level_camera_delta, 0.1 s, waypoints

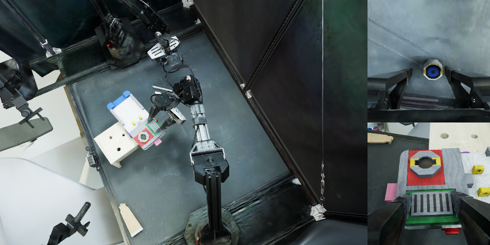R -112 863 258, -65 46 -60, -67 1 74, 43. L -89 1012 646, 1 100 0, -83 1 -55, 54. Camera 1037, 0 95 30, 100 0 0

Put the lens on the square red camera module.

R502500500500501500457 L498505494499501501501
